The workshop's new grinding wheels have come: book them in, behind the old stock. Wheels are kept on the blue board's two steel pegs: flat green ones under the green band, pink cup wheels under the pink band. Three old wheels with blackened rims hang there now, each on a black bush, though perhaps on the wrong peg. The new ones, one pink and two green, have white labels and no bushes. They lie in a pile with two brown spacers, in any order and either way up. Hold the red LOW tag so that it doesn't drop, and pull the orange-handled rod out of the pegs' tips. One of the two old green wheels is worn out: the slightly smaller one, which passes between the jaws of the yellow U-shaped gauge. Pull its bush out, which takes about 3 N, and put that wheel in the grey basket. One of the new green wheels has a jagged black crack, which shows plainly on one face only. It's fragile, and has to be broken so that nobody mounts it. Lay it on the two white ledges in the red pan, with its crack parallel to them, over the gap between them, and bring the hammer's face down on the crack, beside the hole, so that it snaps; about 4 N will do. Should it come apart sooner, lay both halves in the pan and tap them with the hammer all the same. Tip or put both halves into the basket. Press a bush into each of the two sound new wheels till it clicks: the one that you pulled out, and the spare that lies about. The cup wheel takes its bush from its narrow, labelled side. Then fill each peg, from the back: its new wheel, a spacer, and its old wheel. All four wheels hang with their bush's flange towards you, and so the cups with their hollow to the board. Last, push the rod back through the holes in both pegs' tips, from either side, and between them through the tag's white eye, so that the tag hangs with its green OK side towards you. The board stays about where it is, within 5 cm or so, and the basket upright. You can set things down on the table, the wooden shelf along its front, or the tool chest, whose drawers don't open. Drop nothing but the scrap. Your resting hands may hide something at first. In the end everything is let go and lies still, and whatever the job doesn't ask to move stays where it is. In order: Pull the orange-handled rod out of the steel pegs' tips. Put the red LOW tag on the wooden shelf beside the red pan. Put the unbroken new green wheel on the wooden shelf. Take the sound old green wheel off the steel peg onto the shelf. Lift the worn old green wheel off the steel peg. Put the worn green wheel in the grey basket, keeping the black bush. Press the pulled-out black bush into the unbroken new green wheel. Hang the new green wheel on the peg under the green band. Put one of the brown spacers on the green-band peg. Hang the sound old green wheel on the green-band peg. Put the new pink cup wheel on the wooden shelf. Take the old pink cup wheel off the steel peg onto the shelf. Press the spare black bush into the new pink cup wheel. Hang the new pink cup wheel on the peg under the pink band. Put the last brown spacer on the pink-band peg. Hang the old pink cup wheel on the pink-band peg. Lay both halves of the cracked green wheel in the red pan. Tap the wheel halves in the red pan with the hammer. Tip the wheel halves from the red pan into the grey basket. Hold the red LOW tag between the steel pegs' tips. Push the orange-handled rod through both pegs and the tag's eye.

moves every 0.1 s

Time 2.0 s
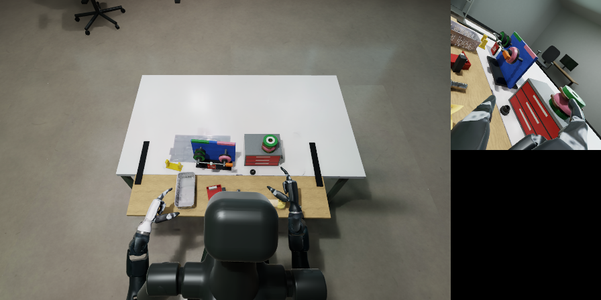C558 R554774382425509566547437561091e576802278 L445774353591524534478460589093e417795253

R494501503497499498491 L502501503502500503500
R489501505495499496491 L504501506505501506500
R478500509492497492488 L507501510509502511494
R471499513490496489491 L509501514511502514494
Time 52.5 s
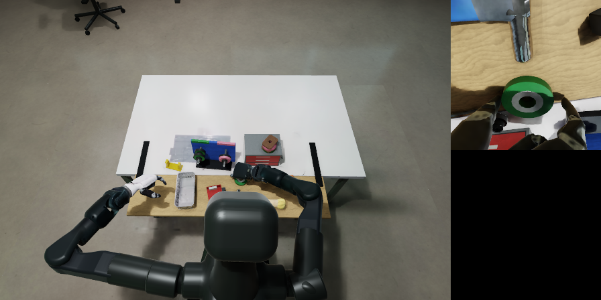C558 R518812398511597524404504528079e581739347 L429772368543589488530498595051e373723290

R507475499499502501500 L514504513514509507500
R518472497498506503500 L517504513515510506500
R528473493496510505500 L517504514514509506500
R524484496497508503500e525485494 L511503508508505503500
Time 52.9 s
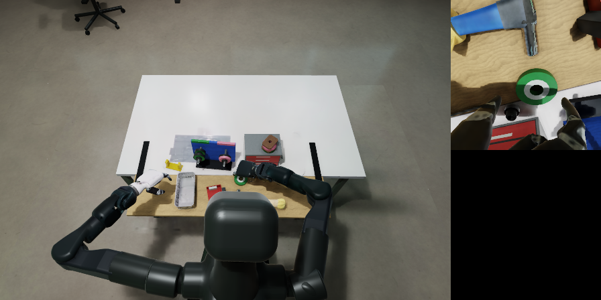C558 R523803395508598518406501535079e589734346 L434774373534594501542483589051e374729294

R528487495496509504500e528487492 L511502507508505503500
R532485491494511506500 L510503509511507506500
R528486490495510505500 L512503508509507504500
R534488491495511504500 L512503508509506504500
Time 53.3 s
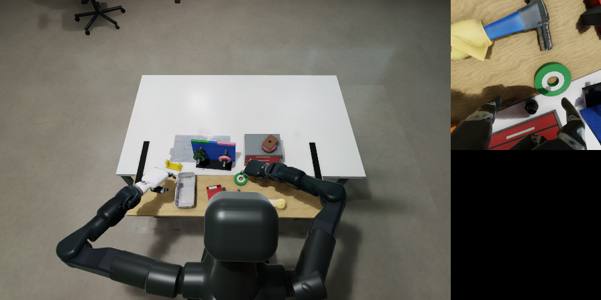C558 R530797392502599511411496546079e599730342 L437775376528595512550475583051e375733296

R536488487493513506500 L512503511511507505500
R532489489494511505500 L511503509509506504500
R535489490495511505500 L511503509509506504500
R536488487494513506500 L510503511511506505500
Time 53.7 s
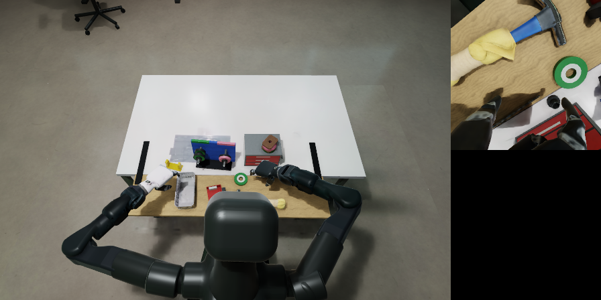C558 R540792387494600503419493559079e610728335 L441776380523594524559467574051e376737299

R532490488494511505500 L510503509509505504500
R534489489494511505500 L510504509509506504500
R535487487493512506500 L511504511511507505500
R531490488495511505500 L510503510509506504500
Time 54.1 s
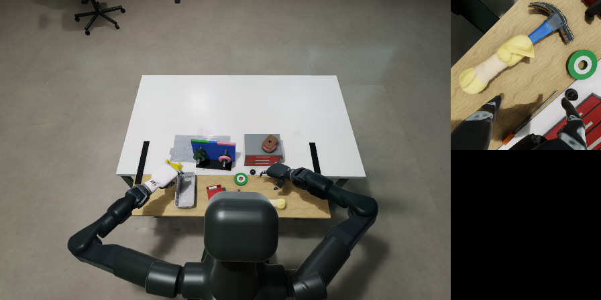C558 R550787381485599496429492570079e619725326 L444778384519592536567462563051e378741302

R534490488495512504500 L511503509509506504496
R535488485493513506500 L511503511511506506500
R531489488494511505500e522496474 L510504509509505505500
R534489489495512504500e521496472 L511504509509506504500
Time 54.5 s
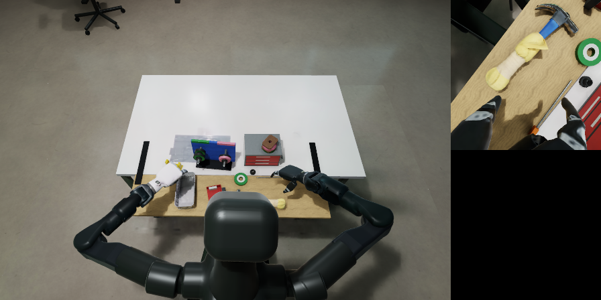C558 R559782377477597492439492579079e627723318 L447779388515588546574459554051e380744305

R536489486493513506500 L511503511511507505500
R531492486493510505500 L509503510508506504500
R534491487494511504500 L510504510508506504500
R535487485493512505500 L510504512511506506500
